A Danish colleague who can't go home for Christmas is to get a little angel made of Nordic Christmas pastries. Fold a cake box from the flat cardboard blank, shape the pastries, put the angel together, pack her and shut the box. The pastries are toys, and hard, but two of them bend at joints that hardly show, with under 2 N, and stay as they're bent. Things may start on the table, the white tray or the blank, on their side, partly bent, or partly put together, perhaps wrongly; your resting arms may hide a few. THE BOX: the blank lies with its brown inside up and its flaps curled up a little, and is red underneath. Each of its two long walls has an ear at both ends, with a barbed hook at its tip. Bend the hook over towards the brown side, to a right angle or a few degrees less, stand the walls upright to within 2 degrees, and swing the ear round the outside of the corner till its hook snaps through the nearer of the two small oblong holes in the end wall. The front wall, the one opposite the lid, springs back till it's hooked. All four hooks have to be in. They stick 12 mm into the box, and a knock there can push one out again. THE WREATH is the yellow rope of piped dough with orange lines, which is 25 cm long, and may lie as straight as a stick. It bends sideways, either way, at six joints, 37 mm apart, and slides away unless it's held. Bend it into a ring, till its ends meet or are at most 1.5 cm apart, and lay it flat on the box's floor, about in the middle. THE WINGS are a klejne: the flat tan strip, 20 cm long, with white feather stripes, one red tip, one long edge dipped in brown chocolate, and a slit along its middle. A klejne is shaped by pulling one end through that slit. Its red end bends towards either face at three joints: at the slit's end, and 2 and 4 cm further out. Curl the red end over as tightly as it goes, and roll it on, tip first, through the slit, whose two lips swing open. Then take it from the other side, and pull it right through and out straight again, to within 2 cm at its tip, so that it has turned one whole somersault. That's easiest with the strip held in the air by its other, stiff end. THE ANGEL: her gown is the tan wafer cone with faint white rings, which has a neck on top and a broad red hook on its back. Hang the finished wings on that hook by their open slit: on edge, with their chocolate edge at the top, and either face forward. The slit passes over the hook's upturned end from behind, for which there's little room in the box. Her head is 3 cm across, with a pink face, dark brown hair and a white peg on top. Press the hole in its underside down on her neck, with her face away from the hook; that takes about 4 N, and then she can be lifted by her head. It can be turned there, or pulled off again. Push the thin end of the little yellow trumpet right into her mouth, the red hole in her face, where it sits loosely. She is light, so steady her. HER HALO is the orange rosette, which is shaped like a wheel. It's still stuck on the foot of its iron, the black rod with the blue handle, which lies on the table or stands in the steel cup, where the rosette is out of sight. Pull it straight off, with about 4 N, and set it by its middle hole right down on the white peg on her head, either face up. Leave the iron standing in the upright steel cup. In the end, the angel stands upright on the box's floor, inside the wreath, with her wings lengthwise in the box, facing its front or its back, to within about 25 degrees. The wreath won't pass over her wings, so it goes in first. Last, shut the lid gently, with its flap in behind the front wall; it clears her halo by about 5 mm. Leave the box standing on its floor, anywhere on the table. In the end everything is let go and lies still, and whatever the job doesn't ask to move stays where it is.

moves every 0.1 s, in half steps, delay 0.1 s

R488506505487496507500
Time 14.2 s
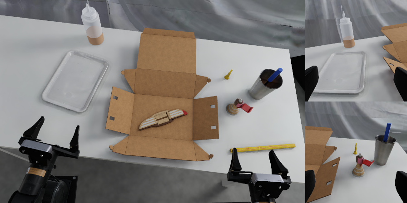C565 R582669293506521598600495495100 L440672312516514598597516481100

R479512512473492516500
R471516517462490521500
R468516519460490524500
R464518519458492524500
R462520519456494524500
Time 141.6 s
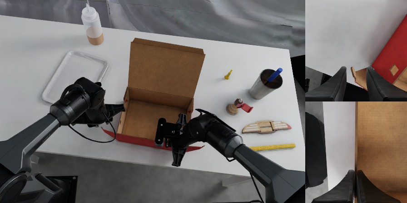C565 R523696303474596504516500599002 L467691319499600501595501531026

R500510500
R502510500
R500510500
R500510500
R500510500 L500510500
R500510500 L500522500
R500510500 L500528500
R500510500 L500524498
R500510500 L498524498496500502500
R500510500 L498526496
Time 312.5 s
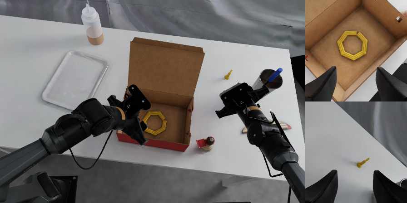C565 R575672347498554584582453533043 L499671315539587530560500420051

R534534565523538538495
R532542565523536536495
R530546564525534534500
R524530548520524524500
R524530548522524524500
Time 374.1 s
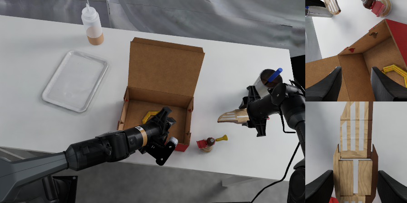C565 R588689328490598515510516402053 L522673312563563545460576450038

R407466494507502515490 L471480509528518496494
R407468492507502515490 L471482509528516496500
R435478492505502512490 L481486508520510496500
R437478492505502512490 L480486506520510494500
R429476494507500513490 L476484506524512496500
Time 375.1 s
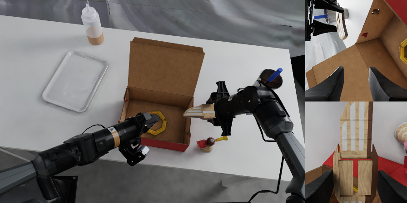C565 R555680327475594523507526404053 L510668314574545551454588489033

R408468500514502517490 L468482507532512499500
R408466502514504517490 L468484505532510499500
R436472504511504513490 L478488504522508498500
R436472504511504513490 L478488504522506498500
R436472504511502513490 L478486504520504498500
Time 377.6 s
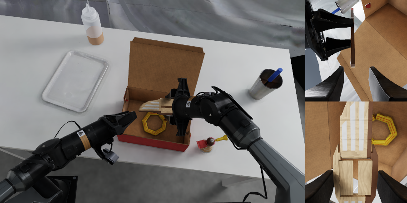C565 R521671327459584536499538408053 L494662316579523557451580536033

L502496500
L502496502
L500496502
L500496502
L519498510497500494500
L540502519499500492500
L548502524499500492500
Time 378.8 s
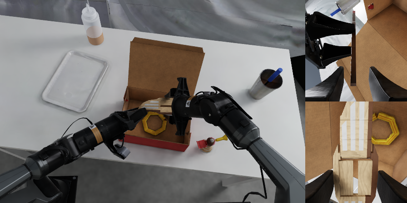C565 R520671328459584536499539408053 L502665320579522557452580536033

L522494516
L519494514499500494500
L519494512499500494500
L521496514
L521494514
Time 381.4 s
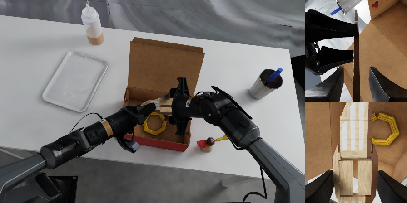C565 R520671328459584536499539408053 L508665324580521557453581536033

hold
hold
hold
hold
L500498500500500500468
L500498500500500500468
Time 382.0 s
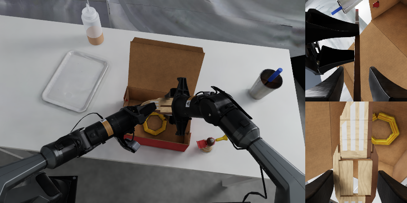C565 R520671328459584536499539408053 L508665324580520557454581536026

L500500500500500500482
L500500500500500500495
L500500500500500500495
L500500500500500500495
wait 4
R500500500500500500518
R500500500500500500518
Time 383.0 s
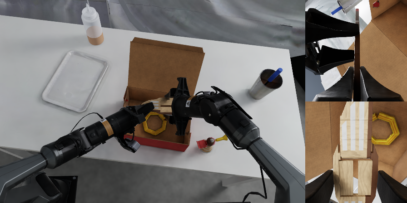C565 R520671328459584536499539408055 L508665325580520557454581535007

R500500500500500500512
hold
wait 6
R513474487
R526450476
R533436467
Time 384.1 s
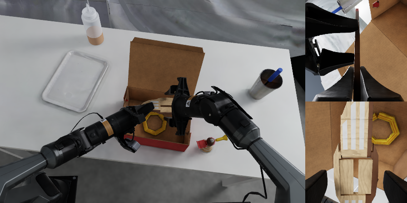C565 R521669326459584536500539408069 L508665325580520557454581535007

R536446471505492492500
R534466475509484483500
R528488479512474475493 L497504494485498491494
R524498482515470471493 L493510491473494484495
R521502484515466469491 L491514485460492477494
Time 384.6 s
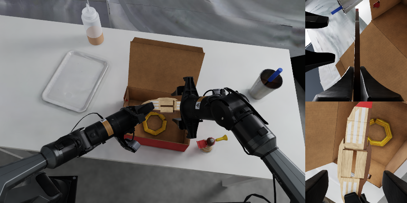C565 R526662323463585537514544411063 L508665324580521557456585530007

R521504484515466469494 L488518481456490476494
R521506482515466467493 L484518481454490476494
R521506482515466467495 L484520483454488476494
R522510482513466467493 L482522483454488478494
R523510484511466467495 L484524483454488478494
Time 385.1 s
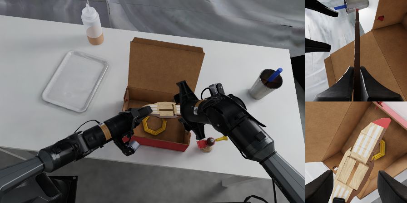C565 R528663322471588539540548422053 L507667321580523556470595504007

R523510484511466467493 L482524483454488478494
R522510482511466467495 L484522483454488478494
R524510482511466465493 L484522483454488478494
R524510482511466465500 L484522481454488478494
R523510484509468467494 L482524481454486478494
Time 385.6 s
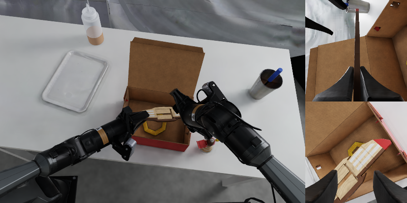C565 R530665320480589540567542439043 L505670319579526555487596474007

R521510486507472471500 L482524481454486478494
R517510490504480480500 L482524483454486478494
R516510495503488486500 L482522483454486478494
R512512497501494492500 L484522483454486478494
R510514499 L484522481454486478494
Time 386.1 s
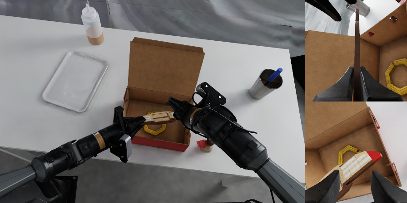C565 R532667319487590541581534452038 L502674315579529554507583444007

R508510499 L484524481454486478494
R506506499 L482524483454484478494
R504504500 L487518487467488485494
R504504500 L487518489471490489494
R506504497 L487516489471490489494
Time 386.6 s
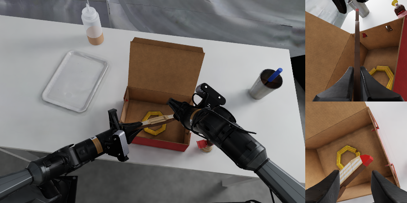C565 R532668319487590541581534453038 L501676313579532553522565428007

R506504499 L487518489471490489494
R506504499 L487518487469490487494
R506504499 L487520485469490487494
R504504498 L489516489477492490494
R504504498 L491512491486496497494
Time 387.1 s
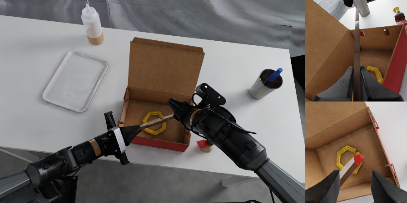C565 R532668319487590541582534453038 L499678311578534552533548419007

R504504498 L493508495494498501494
R504502500 L494506497
R504502500 L496506496
R504502500 L494506499
R504502498 L494506499
L494506499
L494506499
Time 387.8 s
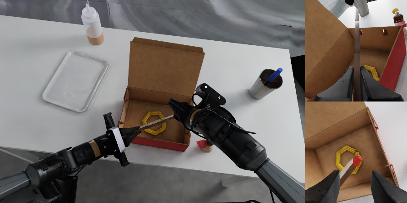C565 R532668319487590541582533453038 L499679310578534552535544417007

L494506499
L494506499
L494506499
L494506499
L494506499
L494506499
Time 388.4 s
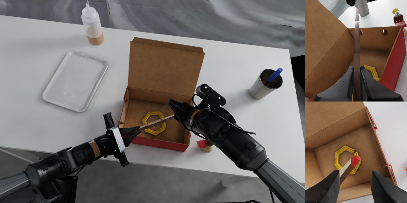C565 R533668318488590541582532453038 L499679310578535552535544417007

L496506498
L498504498
hold
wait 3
R497520508
R494538519
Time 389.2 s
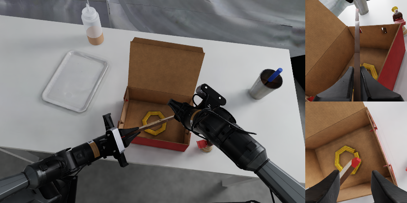C565 R533668319487590542582533453038 L498680310578536552535544417007

R492550525
R493558529
R496542522498504500494
R497526516498504500494
R497512512498504500488
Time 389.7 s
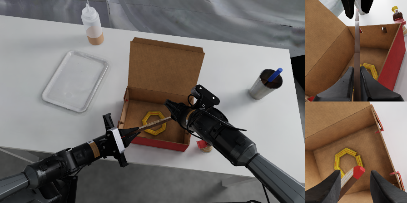C565 R531675322486590542583534455034 L498680310578535552535544417007

R497508510496504500488
R497504512496504500488
R495502512498504500488
R495502510498504500489
R495504508496504498491
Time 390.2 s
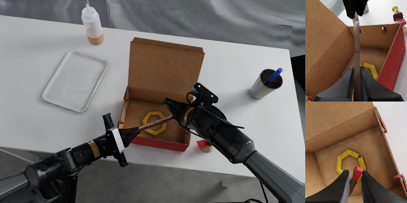C565 R530675324486589543582535455013 L498680310578536552535544417007

R495506507497490490493
R497506506498476482495
R495506508502464478495
R493504509504458476495
R493504507504456474495
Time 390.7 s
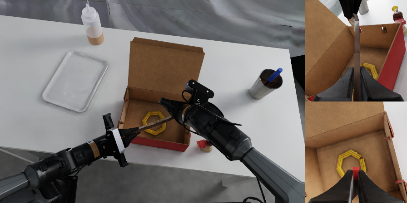C565 R528674325486589543590530467006 L498680310578536552535544417007

R491504509504456474504
R491504507504454474500
R491504507504454474500
R489504507504454474500
R489504507504456474500
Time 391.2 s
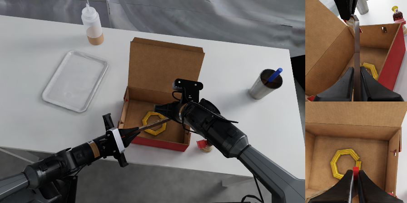C565 R525673326487590542599514502006 L498680310578536552535544417007

R488504505504456476500
R488506503504456476500
R488506503504456476500
R486506503506456475500
R488506503506456473500
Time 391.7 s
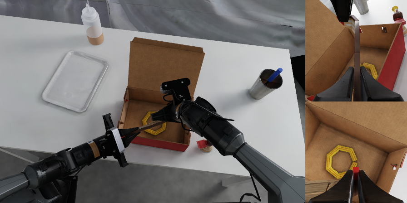C565 R523673326487590542594499533006 L498680310578536552535544417007

R488506501506454473500
R488506503506454473500
R488506501504454474500
R488506501504456474500
R490508499506456473500
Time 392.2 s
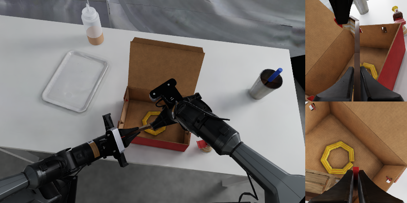C565 R521673326487590542580484558006 L498680310578536552535544417007

R492508499506456475500
R492510497506456473500
R492510497504456474500
R490510497504456474500
R492512497504456474500
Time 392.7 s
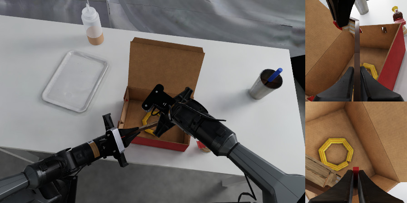C565 R518673325487590543555470578006 L498680310578536552535544417007

R493512495504456474500
R493512495504456474500
R495512494506454473500
R495512494506454473500
R495514494506456473500
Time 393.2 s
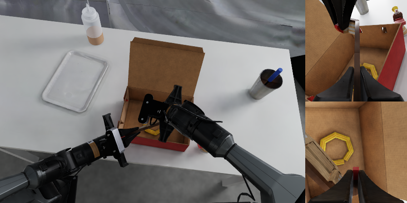C565 R516673323487590543519460590006 L498680310578535552535544417007

R493514493504456474500
R493514493504456474500
R495516492506456473500
R497516490504456474500
R499516492502468480500
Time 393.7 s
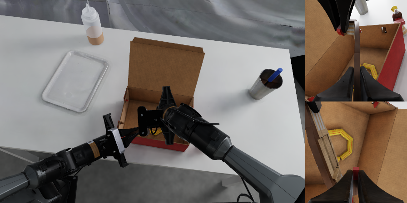C565 R515673321487589544488455588006 L498680310578535551534545417007

R501516494499482486500
R504516496497494490514
R504516496495498494508
R504516498495500494500
R504516498496502496500
